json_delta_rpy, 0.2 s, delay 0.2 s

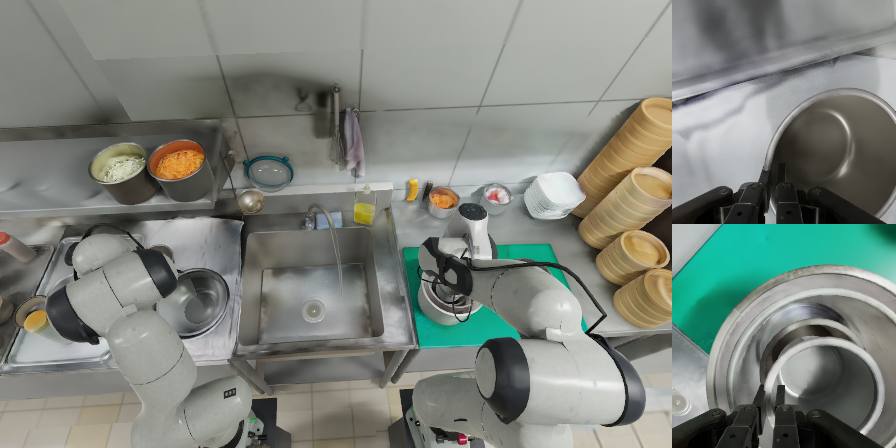R 384 -375 486, -3 -3 -100, -71 -70 4, 11. L 503 659 370, 28 -8 -96, 92 -24 29, 7. Camera -100 -7 1540, 56 -3 -83, -6 -100 -1

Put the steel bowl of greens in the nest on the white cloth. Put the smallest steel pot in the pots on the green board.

{"right": {"position": {"x": 0.5, "y": 0.4, "z": -5.5}, "rotation": {"roll": -0.3, "pitch": 0.0, "yaw": 0.2}, "grip": 0.01}, "left": {"grip": 0.00}}
